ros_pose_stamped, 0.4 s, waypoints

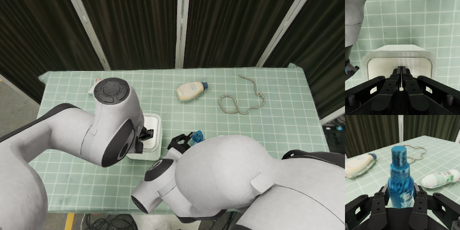R 454 -110 80, 73 -54 -41, -60 -80 0, 38. L 418 101 182, 1 1 -100, 4 100 1, 1. Camera 206 -28 884, 40 2 -92, 3 -100 0
right_pose: {position: {x: 0.4538, y: -0.1097, z: 0.0801}, orientation: {x: 0.798, y: -0.266, z: 0.513, w: 0.170}}
right_gripper: {position: 0.0381}
left_pose: {position: {x: 0.4183, y: 0.1008, z: 0.1819}, orientation: {x: 0.020, y: 1.000, z: 0.004, w: 0.003}}
left_gripper: {position: 0.0012}

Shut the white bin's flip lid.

right_pose: {position: {x: 0.4528, y: -0.1088, z: 0.0770}, orientation: {x: 0.801, y: -0.266, z: 0.508, w: 0.170}}
right_gripper: {position: 0.0850}
left_pose: {position: {x: 0.4109, y: 0.1169, z: 0.2188}, orientation: {x: 0.002, y: 1.000, z: -0.002, w: -0.002}}
left_gripper: {position: 0.0543}
